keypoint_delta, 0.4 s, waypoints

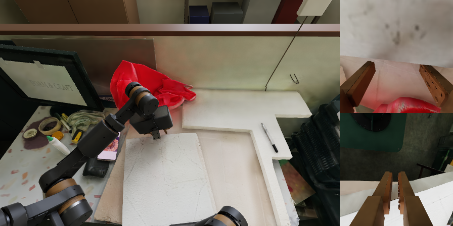R -5 603 -11, -38 92 -12, -91 -39 -10, 6. L -60 599 356, 18 98 7, -97 19 -12, 48. Base. Camera 646, -2 79 61, 100 3 0

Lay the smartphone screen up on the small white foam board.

R519467510536517517465486497 L482472495476500511502502512 B500500500
